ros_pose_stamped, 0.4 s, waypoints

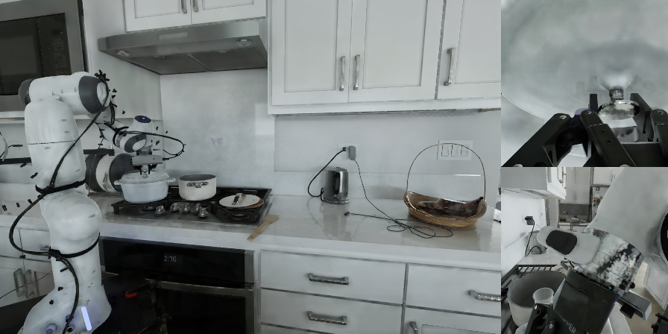R 284 583 188, 6 60 -80, -100 9 -1, 34. Camera 79 -820 398, 52 84 -14, 85 -53 -1
pose: {position: {x: 0.2839, y: 0.5832, z: 0.1883}, orientation: {x: -0.639, y: 0.701, z: 0.212, w: 0.237}}
gripper: {position: 0.0339}

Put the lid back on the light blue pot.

pose: {position: {x: 0.2806, y: 0.5804, z: 0.1833}, orientation: {x: -0.642, y: 0.700, z: 0.211, w: 0.231}}
gripper: {position: 0.0563}
